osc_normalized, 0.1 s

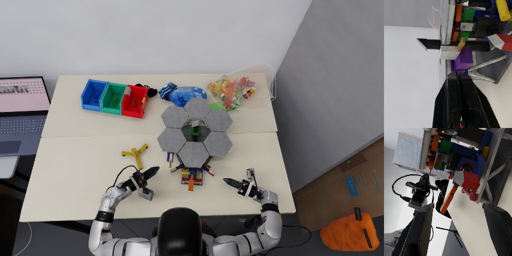R 272 -180 97, 42 91 0, 27 -13 -95, 49. L 302 104 159, 59 -80 -9, -11 3 -99, 0. Camera -16 -21 1102, 47 -2 -88, -1 -100 1

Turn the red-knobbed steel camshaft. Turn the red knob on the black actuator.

[-0.006, -0.029, 0.021, -0.078, -0.074, -0.050, -0.20, 0.033, -0.003, 0.009, -0.013, 0.111, 0.018, 1.00]
